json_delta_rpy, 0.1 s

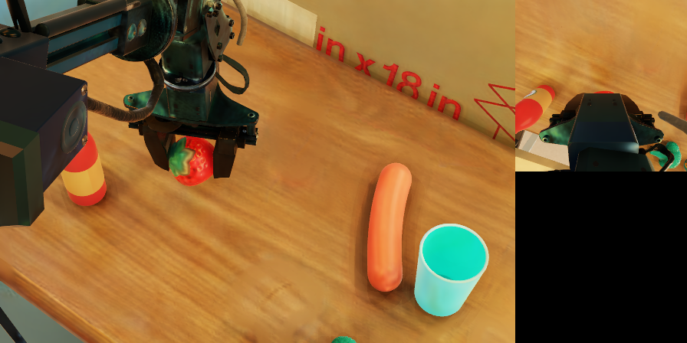R 311 93 60, -2 -1 -100, 45 -89 0, 35. Camera 25 -178 595, 46 34 -82, 59 -81 0

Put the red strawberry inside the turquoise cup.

{"arm": {"position": {"x": 0.0, "y": -0.4, "z": 0.2}, "grip": 0.00}}
